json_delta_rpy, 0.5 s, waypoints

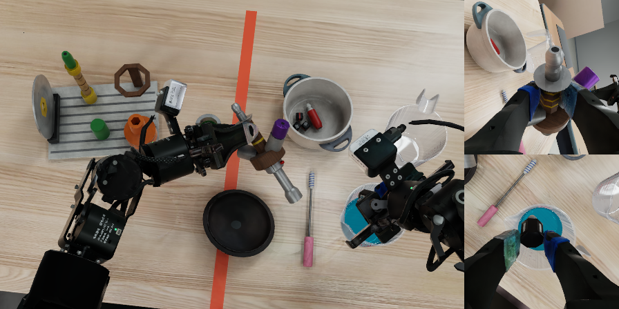R 264 -198 146, 28 24 -93, 71 -71 2, 20. L 338 -23 154, 51 -83 -22, -24 -38 89, 19. Camera 58 -32 897, 31 4 -95, 12 -99 0

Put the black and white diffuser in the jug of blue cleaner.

{"right": {"position": {"x": -0.5, "y": -23.1, "z": -47.9}, "rotation": {"roll": -9.4, "pitch": 8.0, "yaw": 0.6}, "grip": 0.05}, "left": {"position": {"x": -0.9, "y": -1.1, "z": 0.1}, "rotation": {"roll": 0.0, "pitch": -0.2, "yaw": -0.2}, "grip": 0.04}}
